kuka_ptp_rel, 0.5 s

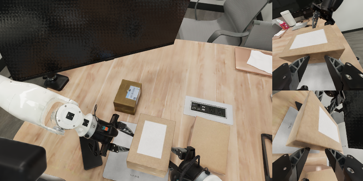R joints -141 -60 137 -130 -7 -31 62, 265 -282 157, 55 57 -61, 72 4 69, 45. L joints -3 -53 28 -126 -64 17 4, 272 -121 171, 9 -78 -62, -98 5 -21, 45. Camera 33 -205 839, 57 14 -81, 24 -97 0

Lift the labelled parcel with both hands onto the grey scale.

R: PTP_REL {A1 1.03, A2 -5.25, A3 -10.41, A4 2.89, A5 -10.38, A6 -6.99, A7 -4.50}
R: GRIP(43.6)
L: PTP_REL {A1 3.69, A2 4.52, A3 8.06, A4 -2.55, A5 8.71, A6 -2.11, A7 4.24}
L: GRIP(45.1)
